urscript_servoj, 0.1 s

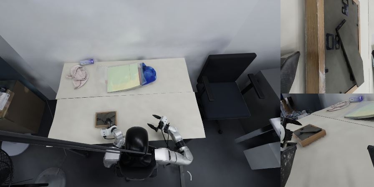R joints -7 -59 13 -14 65 2 41, 258 -93 124, 48 88 -3, 85 -47 -25, 80. L joints -6 13 -22 -23 -57 -48 76, 254 238 43, 63 57 -53, 61 6 79, 81. Camera -120 -19 1192, 49 1 -87, 2 -100 0
servoj([-0.1239, -1.0267, 0.2252, -0.2530, 1.1278, 0.0388, 0.7157]) # right
rq_move(4) # right
servoj([-0.1014, 0.2298, -0.3822, -0.4028, -0.9903, -0.8291, 1.3332]) # left
rq_move(2) # left

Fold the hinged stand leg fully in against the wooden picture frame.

rq_move(0) # right
servoj([-0.0090, 0.2162, -0.3719, -0.5049, -0.9538, -0.8076, 1.2871]) # left
rq_move(0) # left
